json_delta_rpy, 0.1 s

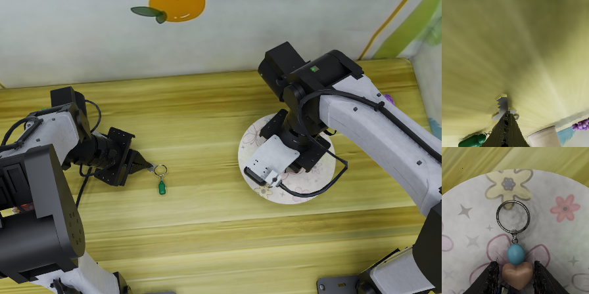R 233 -80 113, -12 12 -99, 72 70 0, 28. L 284 181 16, 3 -60 -80, 86 -40 33, 0. Camera -10 52 834, 36 -3 -93, -8 -100 0

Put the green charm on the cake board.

{"right": {"position": {"x": 0.9, "y": 6.0, "z": 7.1}, "rotation": {"roll": 0.7, "pitch": -0.4, "yaw": -3.1}}, "left": {"position": {"x": 0.0, "y": -0.6, "z": 0.0}}}
